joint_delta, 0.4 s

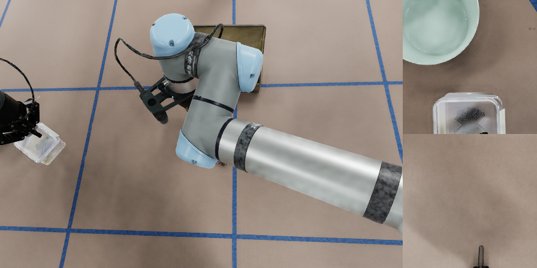R joints 29 -20 46 -75 110 -59, 501 98 14, 0 0 -100, 78 62 -1, 8. L joints -49 -90 -101 -114 -122 -110, 436 501 62, 0 0 -100, 84 -54 0, 0. Camera 160 -4 706, 38 11 -92, 3 -99 -10

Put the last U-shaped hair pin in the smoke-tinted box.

R499501496503500500493 L500499503498500500500
